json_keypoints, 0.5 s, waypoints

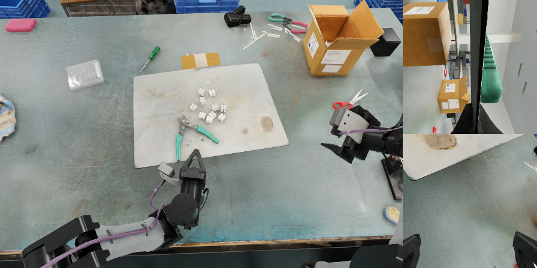R 356 -360 298, 61 45 -66, 79 -44 44, 80. L 326 7 229, 99 -12 3, -4 -1 100, 1. Camera 15 -10 862, 51 0 -86, -1 -100 -1
{"right": {"points": [282.9, -413.8, 376.9, 316.7, -338.5, 276.5, 395.2, -381.8, 319.9]}, "left": {"points": [206.7, 21.8, 225.0, 325.4, 7.3, 239.7, 326.1, 7.4, 218.6]}}

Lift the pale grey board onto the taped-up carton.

{"right": {"points": [282.9, -413.8, 376.9, 317.1, -338.7, 276.8, 394.8, -381.6, 319.7]}, "left": {"points": [395.0, 24.5, 227.2, 512.5, 8.4, 247.9, 514.2, 7.6, 228.0]}}
